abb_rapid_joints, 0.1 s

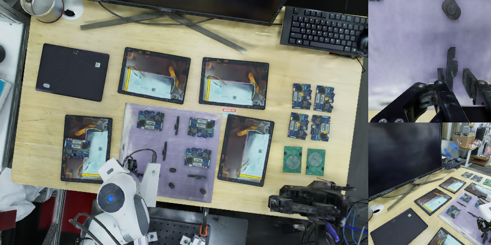R joints 8 6 17 -165 -3 170 -64, 302 148 20, -2 -1 -100, -100 -1 2, 29. Camera 522 1 1103, -1 0 -100, 13 -99 0
MoveAbsJ [8.5,5.8,16.7,-165.2,-2.9,170.5,-63.9], vmax, fine, tool0;
g_MoveTo 29.1;

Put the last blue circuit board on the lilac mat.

MoveAbsJ [7.5,1.8,20.8,-165.0,2.9,167.9,-66.3], vmax, fine, tool0;
g_MoveTo 68.8;
